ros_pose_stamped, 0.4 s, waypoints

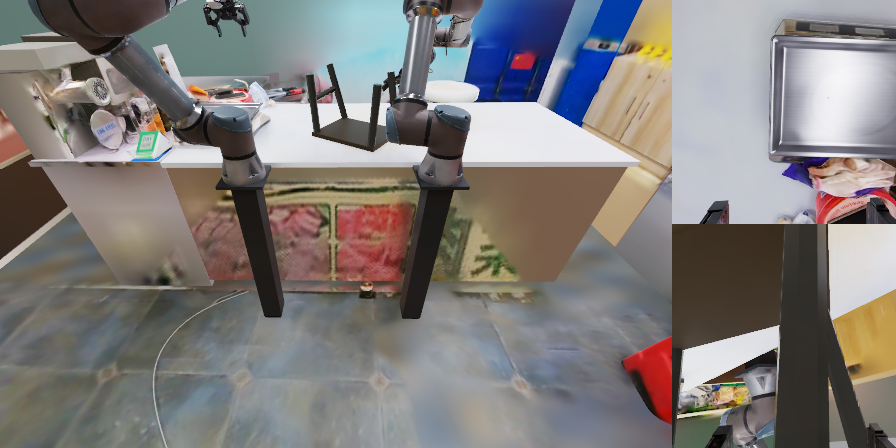R 459 -216 196, -70 64 -31, -71 -68 19, 87. L 372 413 411, 44 1 -90, -1 100 0, 88. Camera -962 -5 534, 79 2 -61, 2 -100 -1
right_pose: {position: {x: 0.4586, y: -0.2162, z: 0.1957}, orientation: {x: -0.721, y: 0.369, z: 0.565, w: 0.155}}
right_gripper: {position: 0.0867}
left_pose: {position: {x: 0.3725, y: 0.4126, z: 0.4107}, orientation: {x: -0.005, y: 0.974, z: 0.001, w: 0.227}}
left_gripper: {position: 0.0875}

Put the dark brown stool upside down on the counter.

right_pose: {position: {x: 0.4811, y: -0.2371, z: 0.2066}, orientation: {x: -0.721, y: 0.368, z: 0.566, w: 0.154}}
right_gripper: {position: 0.0876}
left_gripper: {position: 0.0876}
